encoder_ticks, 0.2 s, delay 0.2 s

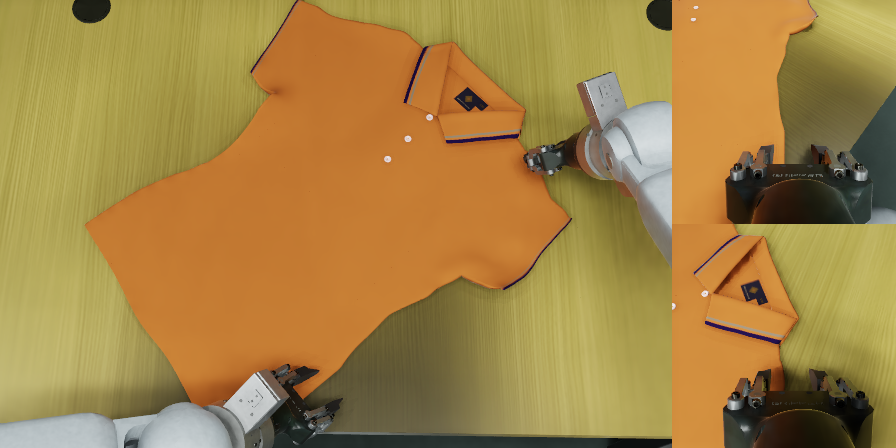R joints 13 54 -84 50 90 -35 -13, 703 -318 23, 41 17 -90, 38 -93 -1, 46. L joints 20 -42 62 -118 -76 32 -34, 364 -15 20, 39 -47 -79, -76 -65 1, 46. Camera 155 -30 1142, 36 0 -93, 1 -100 0
2199,2662,1098,2613,3073,1644,1899,46,2278,1565,2749,706,1178,2409,1663,46

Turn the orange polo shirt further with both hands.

2208,2673,1057,2604,3099,1664,1900,0,2247,1557,2788,717,1168,2390,1657,0
